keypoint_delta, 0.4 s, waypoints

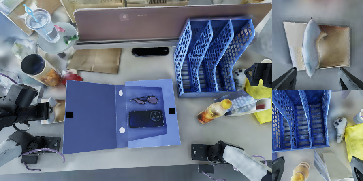R 417 467 192, 4 88 48, 100 -1 -6, 90. L -396 671 100, -1 97 23, 100 0 6, 56. Camera 778, 1 96 27, 100 -1 0

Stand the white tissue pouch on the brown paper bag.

R500500500 L490514497506497506497497510
